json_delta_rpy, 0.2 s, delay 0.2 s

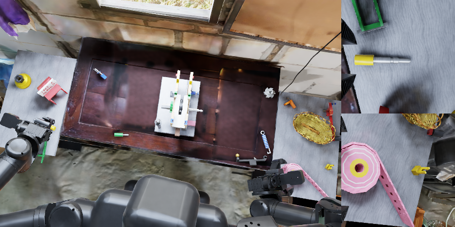R 228 -487 57, 26 -65 -72, -93 -36 -1, 94. L 253 526 76, 17 15 -97, 96 -23 13, 43. Camera 148 -8 1376, 19 3 -98, 16 -99 0

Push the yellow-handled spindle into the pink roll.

{"right": {"position": {"x": 4.2, "y": -11.0, "z": -9.3}, "rotation": {"roll": -0.3, "pitch": 0.5, "yaw": -0.2}}, "left": {"position": {"x": -0.4, "y": -0.3, "z": -0.2}}}
